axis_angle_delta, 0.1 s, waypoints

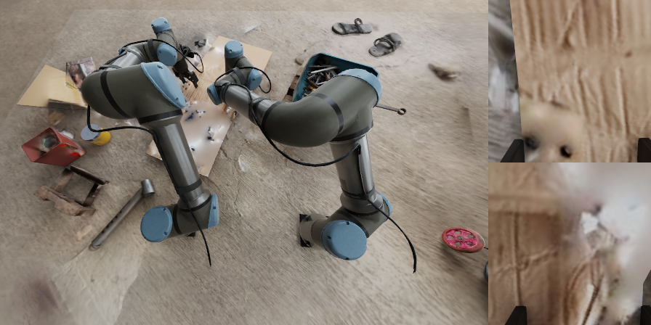R 670 129 27, 1 8 -100, -26 -96 -8, 88. L 776 407 31, -4 -8 -100, -39 -92 9, 88. Camera 70 -1 764, 30 5 -95, 8 -100 -3

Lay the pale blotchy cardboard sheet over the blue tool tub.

right position: -0.2 -0.9 2.9; rotation: 0.82 -0.57 0.02 0.8
left position: -0.3 -1.6 2.4; rotation: 0.10 -0.33 -0.94 0.6
